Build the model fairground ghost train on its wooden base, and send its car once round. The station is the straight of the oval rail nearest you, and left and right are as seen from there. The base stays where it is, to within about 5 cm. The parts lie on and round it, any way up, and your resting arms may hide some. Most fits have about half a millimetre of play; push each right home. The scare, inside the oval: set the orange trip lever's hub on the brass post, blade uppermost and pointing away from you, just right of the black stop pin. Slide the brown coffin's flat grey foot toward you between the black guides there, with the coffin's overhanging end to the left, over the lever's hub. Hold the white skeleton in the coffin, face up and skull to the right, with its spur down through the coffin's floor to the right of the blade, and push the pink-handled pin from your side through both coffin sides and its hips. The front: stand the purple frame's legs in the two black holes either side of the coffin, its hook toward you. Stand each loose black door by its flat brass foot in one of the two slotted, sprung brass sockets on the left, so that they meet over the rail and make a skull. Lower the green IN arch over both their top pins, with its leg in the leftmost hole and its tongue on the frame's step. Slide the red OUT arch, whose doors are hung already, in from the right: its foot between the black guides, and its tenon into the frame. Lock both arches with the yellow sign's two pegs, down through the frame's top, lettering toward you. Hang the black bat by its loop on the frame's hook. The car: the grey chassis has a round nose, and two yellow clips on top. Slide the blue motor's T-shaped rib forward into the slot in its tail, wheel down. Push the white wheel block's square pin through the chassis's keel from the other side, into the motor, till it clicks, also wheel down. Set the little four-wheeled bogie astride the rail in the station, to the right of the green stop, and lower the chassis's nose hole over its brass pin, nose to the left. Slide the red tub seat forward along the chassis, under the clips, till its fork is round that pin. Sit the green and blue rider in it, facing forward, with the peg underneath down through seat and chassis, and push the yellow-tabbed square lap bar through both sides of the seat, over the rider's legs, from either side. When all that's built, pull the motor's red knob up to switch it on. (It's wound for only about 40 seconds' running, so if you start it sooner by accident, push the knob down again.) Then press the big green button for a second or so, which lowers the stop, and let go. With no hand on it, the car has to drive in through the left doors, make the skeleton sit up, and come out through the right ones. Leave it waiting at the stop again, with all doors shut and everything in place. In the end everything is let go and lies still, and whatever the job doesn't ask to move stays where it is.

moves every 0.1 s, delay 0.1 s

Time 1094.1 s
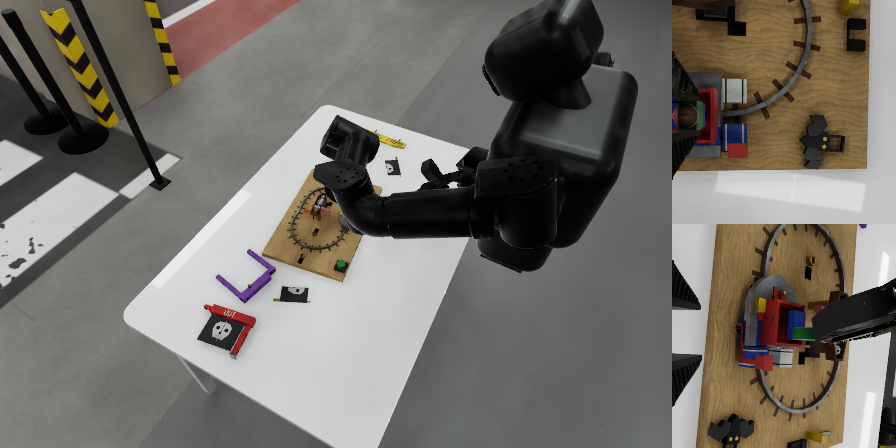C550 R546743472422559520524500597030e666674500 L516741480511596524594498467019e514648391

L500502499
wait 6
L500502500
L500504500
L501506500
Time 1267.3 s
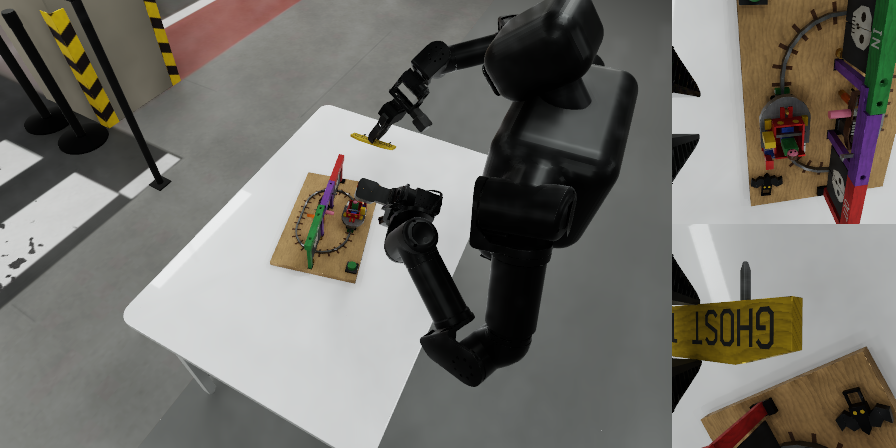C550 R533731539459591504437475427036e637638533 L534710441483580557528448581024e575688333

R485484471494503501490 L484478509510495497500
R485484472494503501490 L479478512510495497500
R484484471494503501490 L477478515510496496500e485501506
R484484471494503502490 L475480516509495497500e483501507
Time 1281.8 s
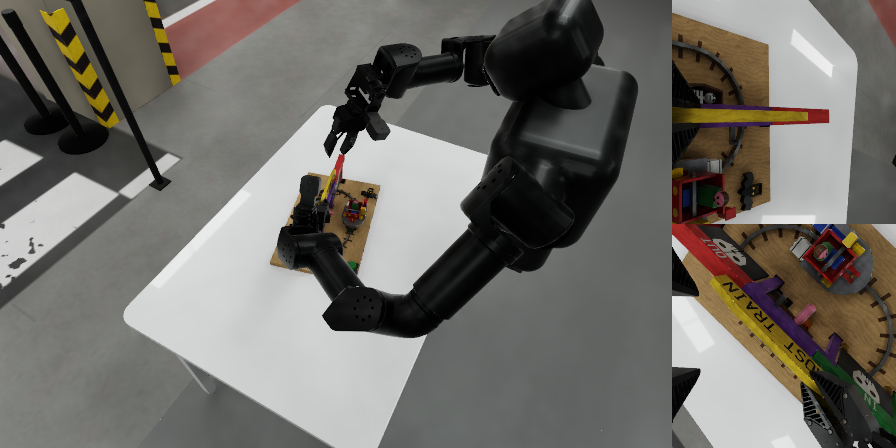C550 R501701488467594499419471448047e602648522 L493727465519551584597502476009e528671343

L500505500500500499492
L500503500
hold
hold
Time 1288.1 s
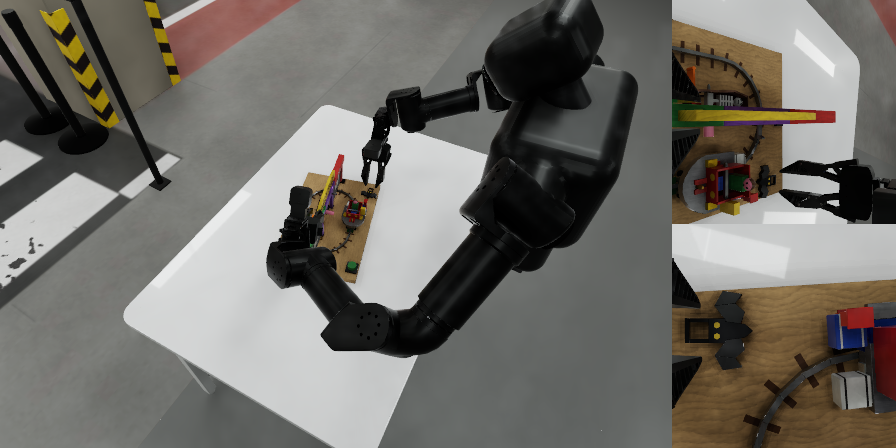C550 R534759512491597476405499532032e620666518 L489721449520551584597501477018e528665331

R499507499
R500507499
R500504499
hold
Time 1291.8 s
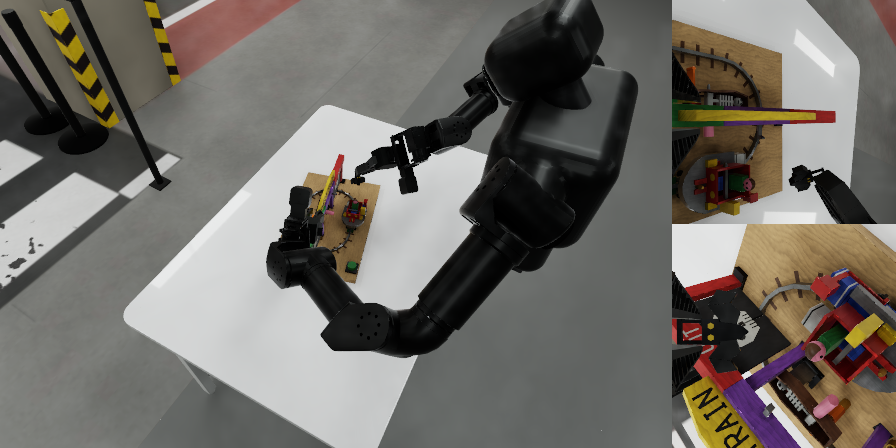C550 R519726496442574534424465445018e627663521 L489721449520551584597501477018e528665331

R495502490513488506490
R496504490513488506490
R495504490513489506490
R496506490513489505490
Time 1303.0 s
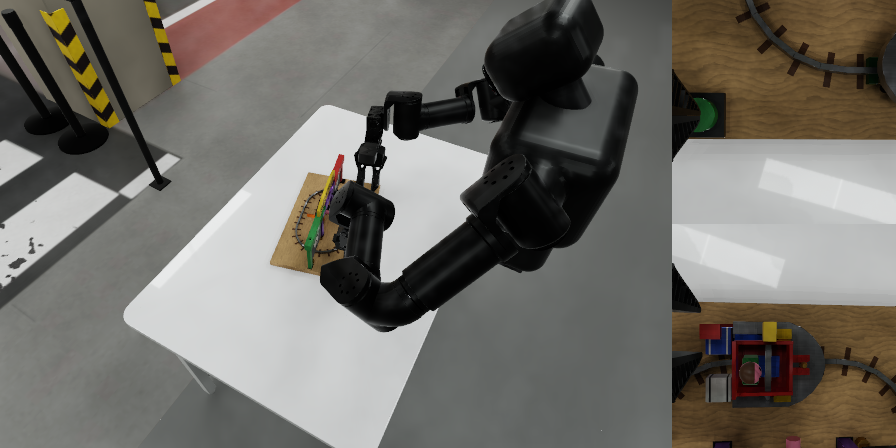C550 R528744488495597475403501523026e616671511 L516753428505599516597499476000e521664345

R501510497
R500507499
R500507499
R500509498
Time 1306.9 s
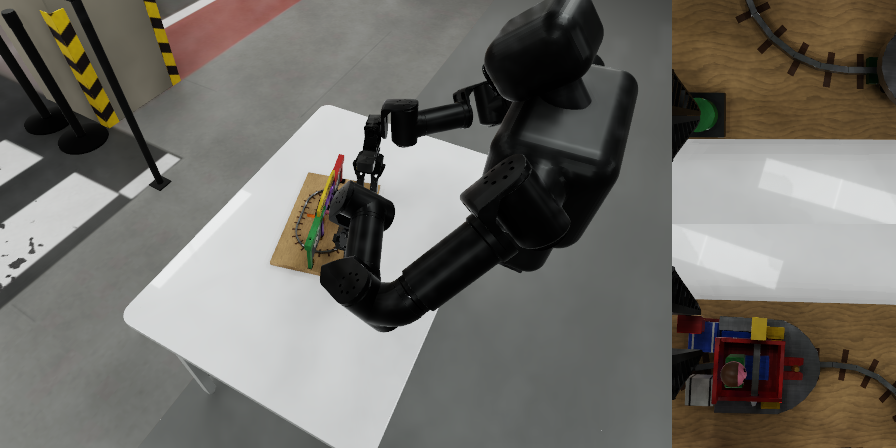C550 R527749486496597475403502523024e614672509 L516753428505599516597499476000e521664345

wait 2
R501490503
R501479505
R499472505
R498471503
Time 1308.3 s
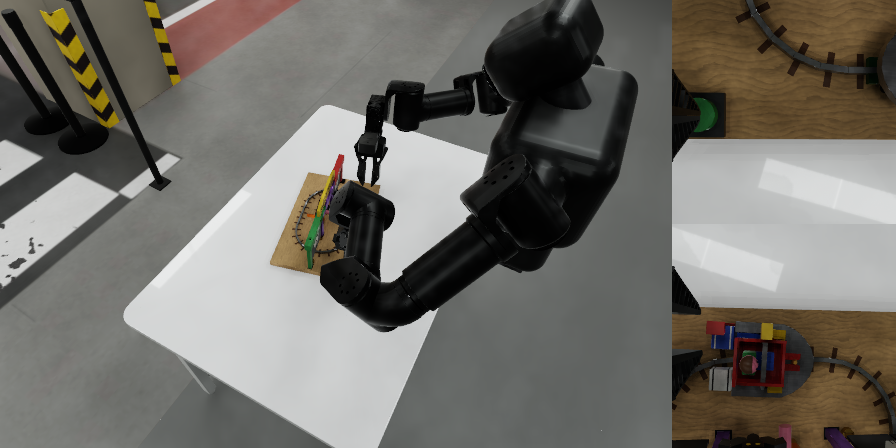C550 R528733488496597475403502523024e615667515 L516753428505599516597499476000e521664345

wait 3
L500504500
L500508500
L501511500
L501511500
L501510500
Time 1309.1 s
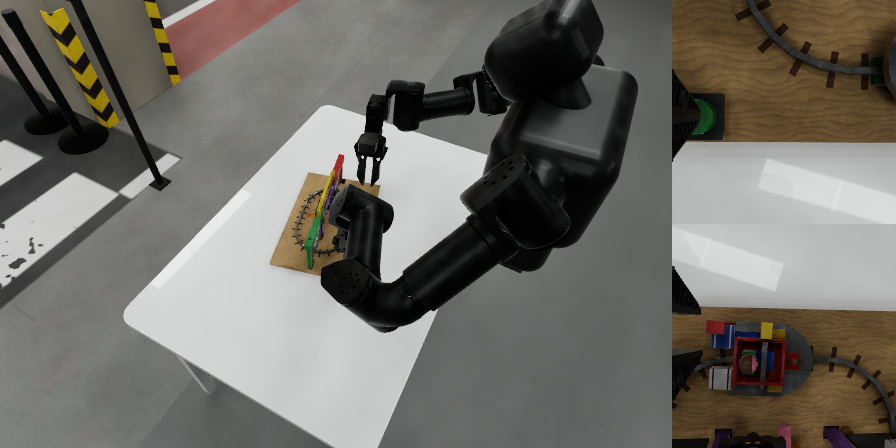C550 R528733488496597475403502523024e615667515 L516756428504599516597499477000e521665346

L501509500
L502508501
L502508501
L502505500
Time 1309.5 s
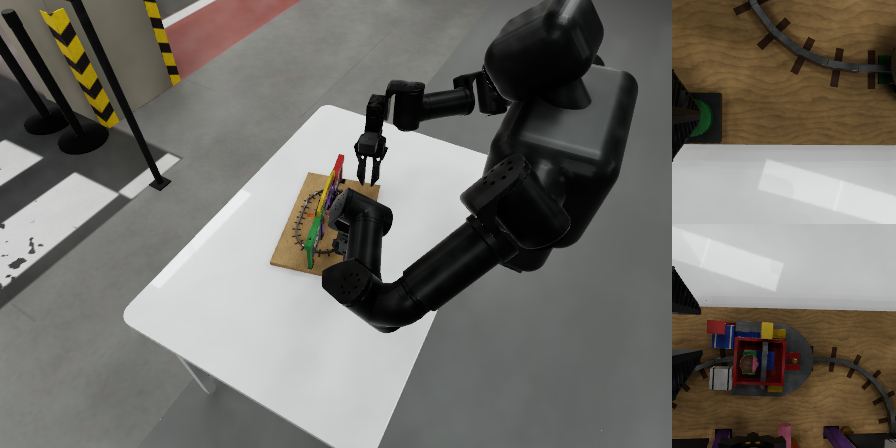C550 R528733488496597475403502523024e615667515 L515759428504599516597499477000e522666346

L501502500
hold
hold
hold
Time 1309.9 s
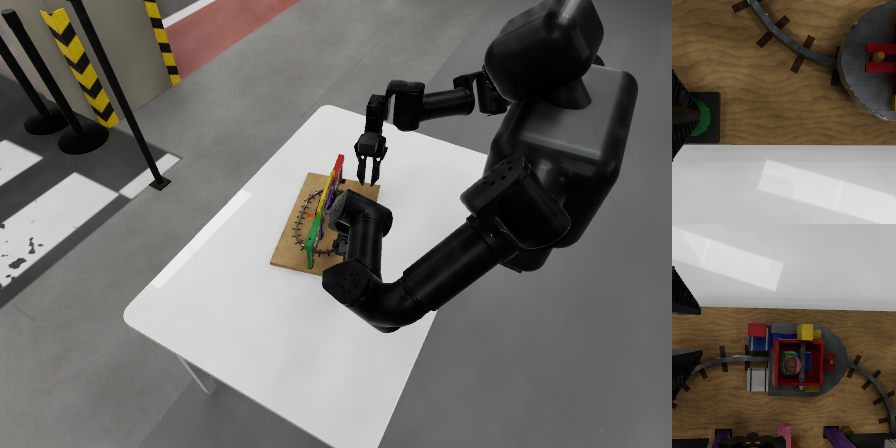C550 R528733488496597475403502523024e615667515 L515760428504599516597499477000e522666346

hold
hold
hold
L501494500
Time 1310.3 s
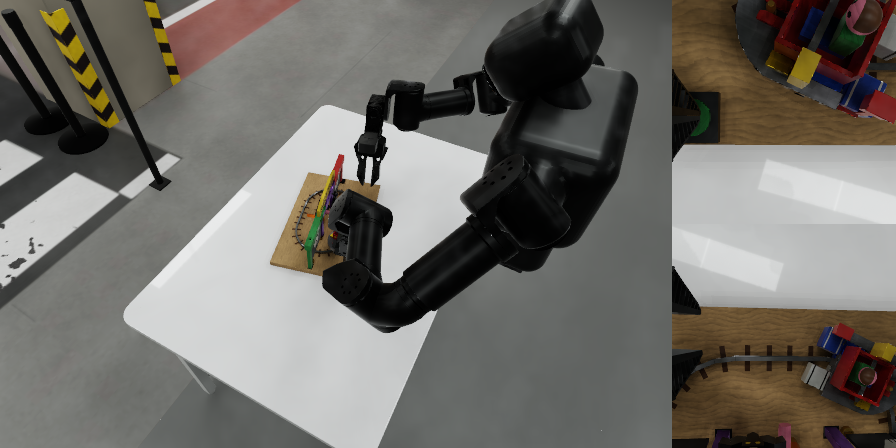C550 R528733488496597475403502523024e615667515 L515760428504599516597500477000e522666346

L501487500
L500482501
L498481501
L498481501
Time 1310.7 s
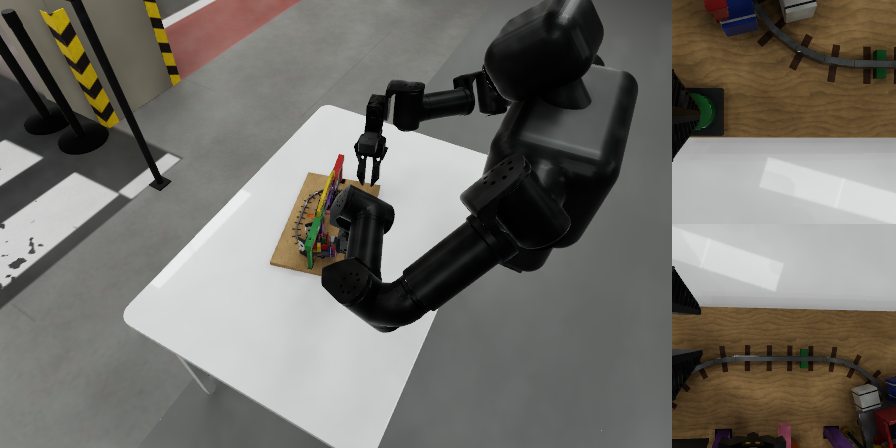C550 R528733488496597475403502523024e615667515 L516755427505599516597499476000e521665346

L498482501
L498488502e494491499
L498494501e495493499
L496498500
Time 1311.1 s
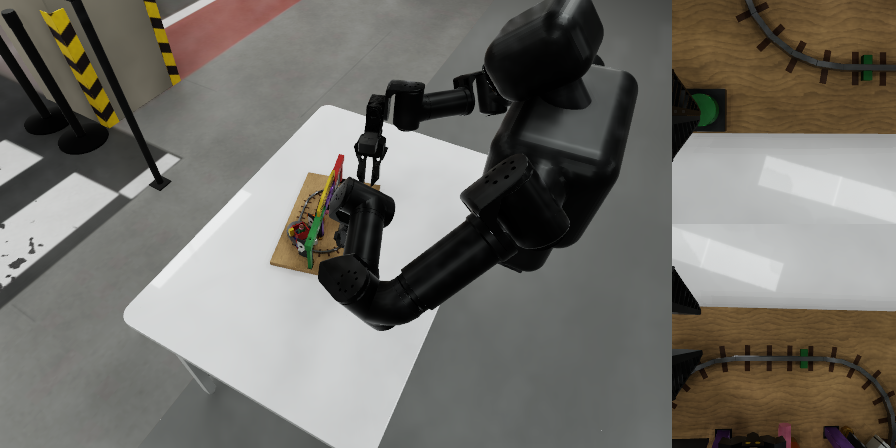C550 R528733488496597475403502523024e615667515 L516750428505599516597499476000e520663346

hold
hold
hold
hold
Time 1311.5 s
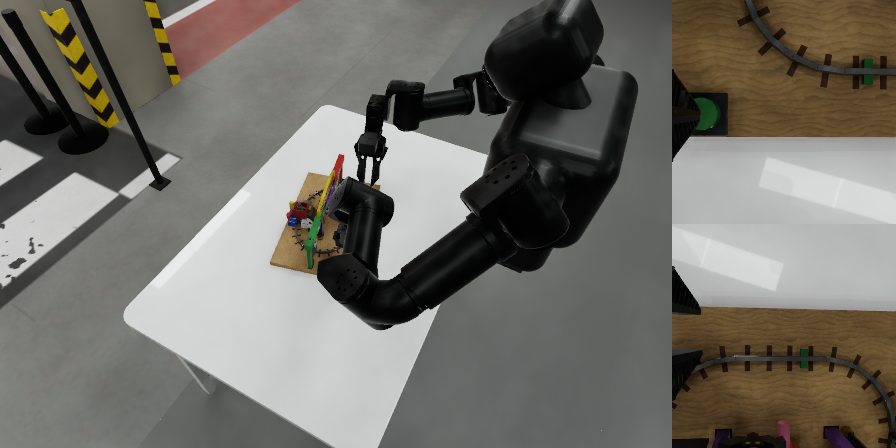C550 R528733488496597475403502523024e615667515 L516750428505599516597499476000e519662346

hold
hold
hold
hold
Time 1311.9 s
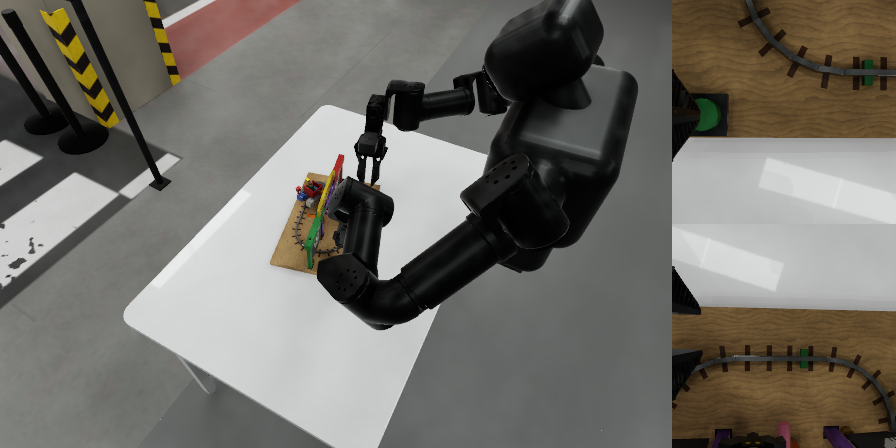C550 R528733488496597475403502523024e615667515 L516750428505599516597499476000e519662345

hold
hold
hold
hold
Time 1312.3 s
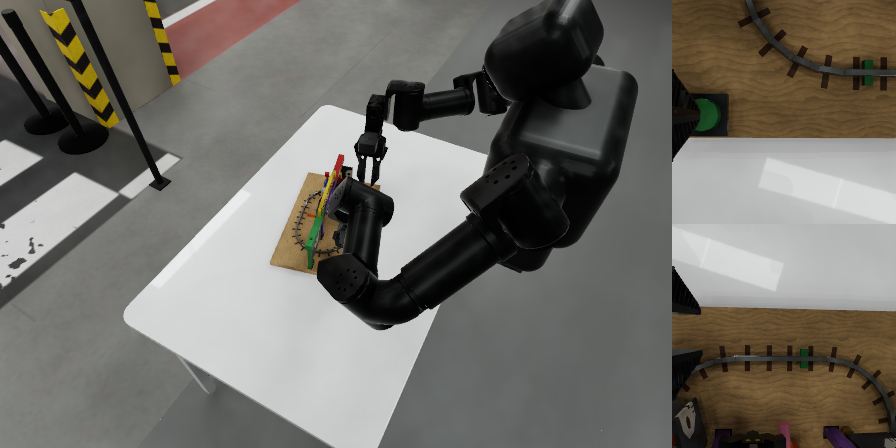C550 R528733488496597475403502523024e615667515 L516750428505599516597499476000e519662345

hold
hold
hold
hold
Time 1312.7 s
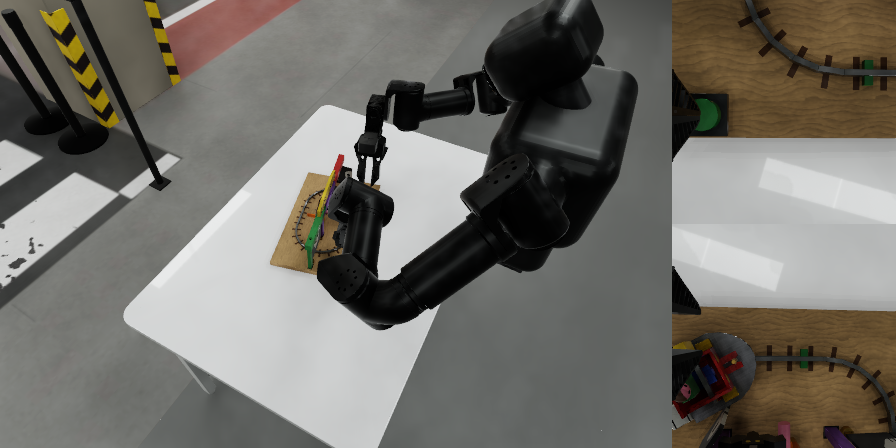C550 R528733488496597475403502523024e615667515 L516750428505599516597499476000e519662345

hold
hold
hold
hold
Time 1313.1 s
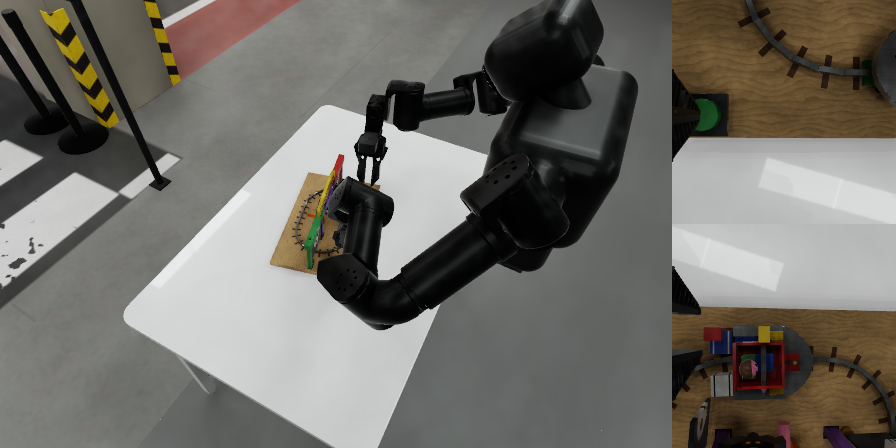C550 R528733488496597475403502523024e615667515 L516750428505599516597499476000e519662345

hold
hold
hold
hold
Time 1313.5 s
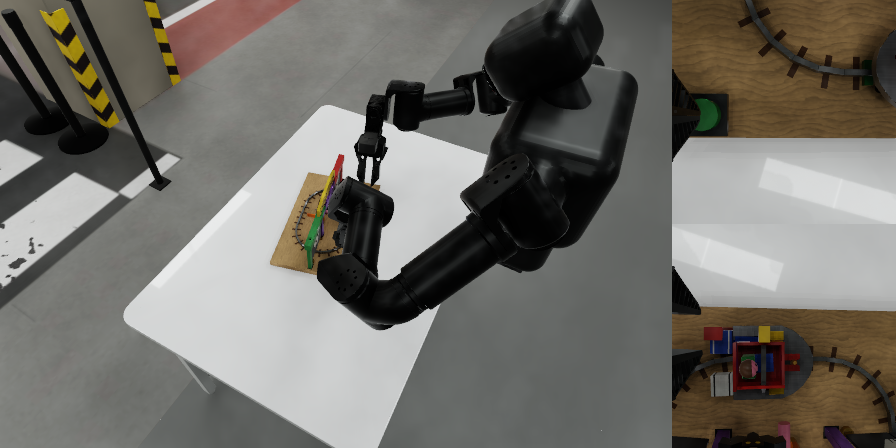C550 R528733488496597475403502523024e615667515 L516750428505599516597499476000e519662345

hold
hold
R501494504500502502540 L498492500503500501540
R503488508500504503540 L496484500505501502540
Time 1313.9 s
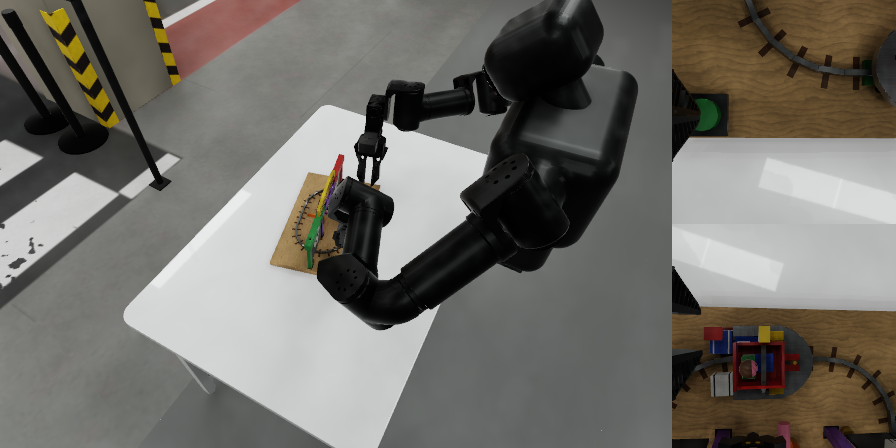C550 R528733488496597475403502523028e616667515 L516749428504599517597500476003e519662344

R505482513499507506538 L493472500509501503540
R505478515499508509521 L492464501512501504540
R507474518499510510510e532491513 L488457499515500506533
R508472518499512511500e534490511 L489454500518501506523
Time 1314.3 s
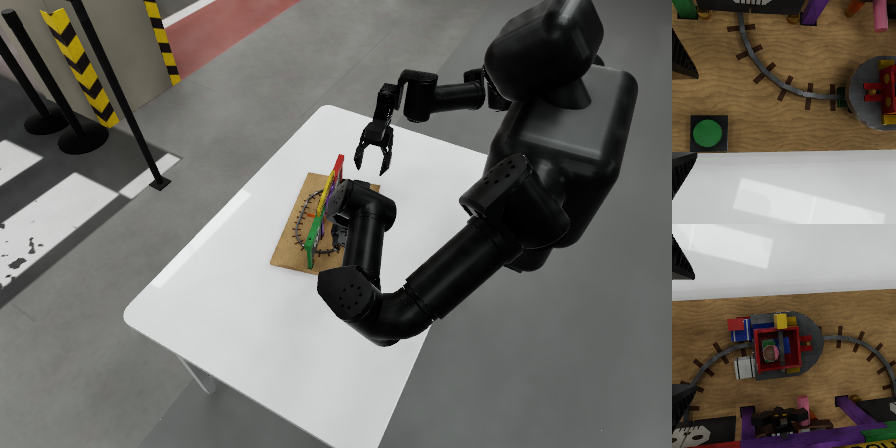C550 R529725494483595475406493533068e624665518 L512737428499595530597509476053e520657334

R508473519500511511500 L489456499517501505511
R508475516499510510500 L490460498514501505500
R506479513499508508500 L492468499510500504500
R505482512500506506500 L494475499507500503500
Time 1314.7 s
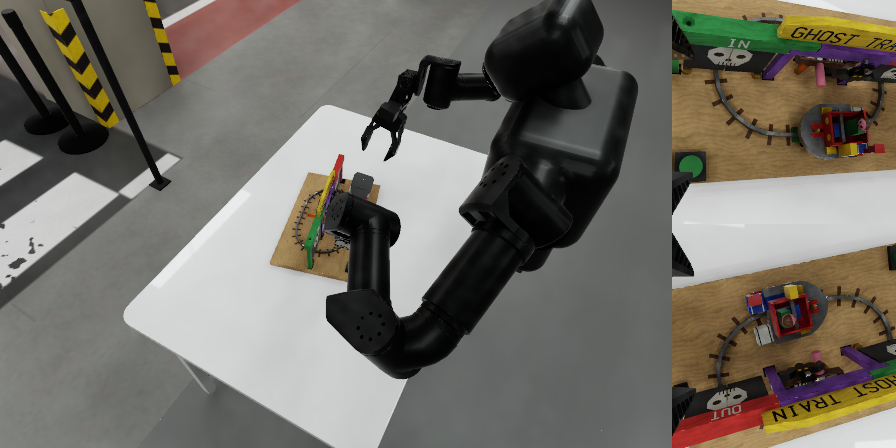C550 R532714502464591478415479549070e636662522 L507719428492585552595522479069e525646317

R503491506500503502500 L497487499504500501500
R502497502 L499497499
hold
hold
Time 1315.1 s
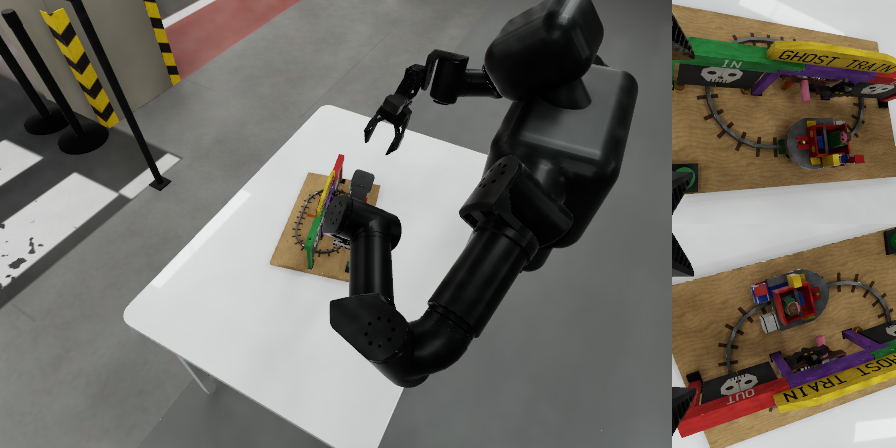C550 R533711503462590479417477551070e639661522 L507715428491583555595524479069e527643314

hold
hold
hold
hold
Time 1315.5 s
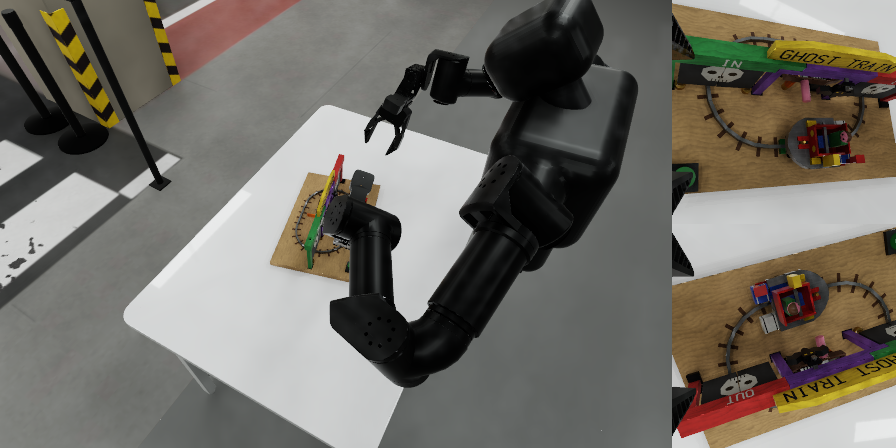C550 R533711503462590479417477551070e639661522 L507715428491583555595524479069e527643314

hold
hold
hold
hold
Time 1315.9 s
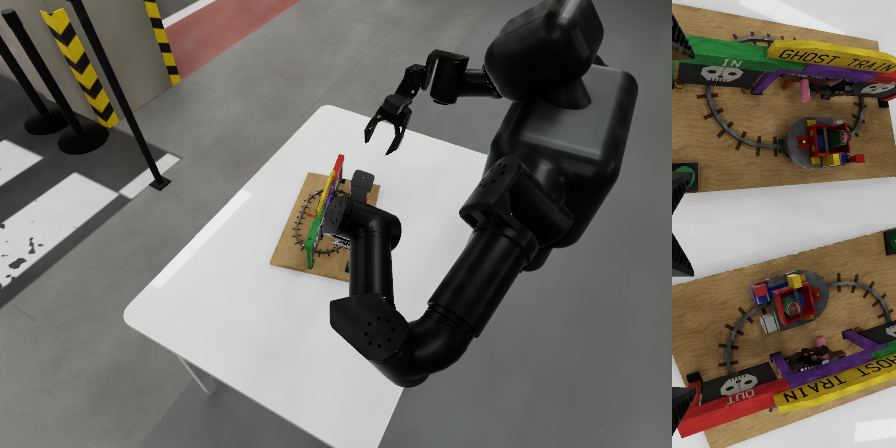C550 R533711503462590479417477551070e639661522 L507715428491583555595524479069e527643314

hold
hold
hold
hold
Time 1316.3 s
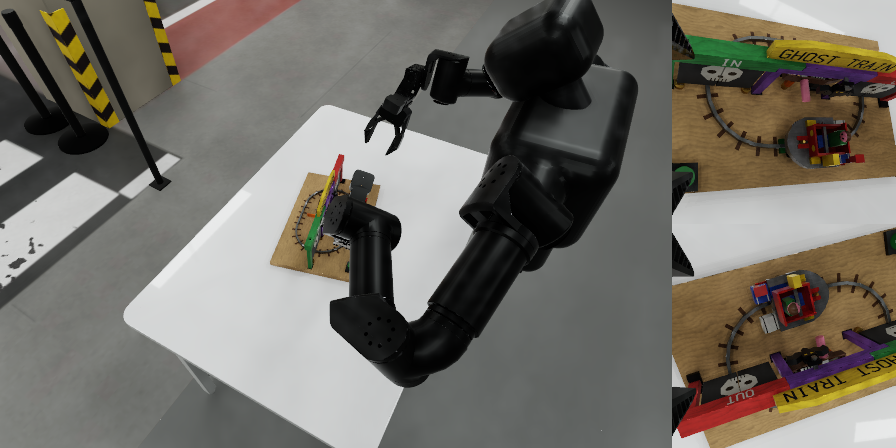C550 R533711503462590479417477551070e639661522 L507715428491583555595524479069e527643314

done
